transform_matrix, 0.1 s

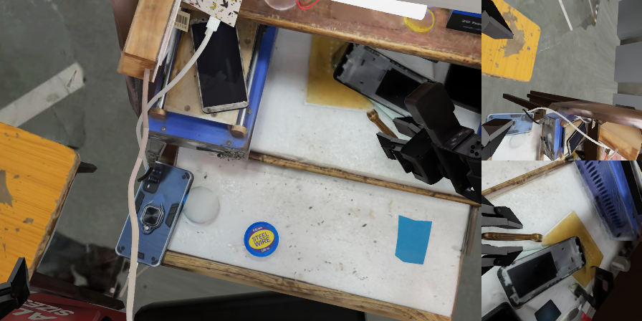R 380 -248 72, 47 33 -82, 57 -82 0, 28. L 252 333 229, 78 -20 -60, -24 -97 2, 107. Camera 196 13 995, 18 -2 -98, -10 -100 0
right matrix: 0.670 0.572 0.473 0.380 0.467 -0.820 0.331 -0.248 0.577 0.000 -0.817 0.072; gripper: 0.028
left matrix: 0.583 -0.242 0.775 0.252 -0.131 -0.970 -0.204 0.333 0.802 0.017 -0.598 0.229; gripper: 0.107

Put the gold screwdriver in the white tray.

right matrix: 0.672 0.571 0.472 0.380 0.464 -0.821 0.333 -0.247 0.578 -0.005 -0.816 0.069; gripper: 0.023
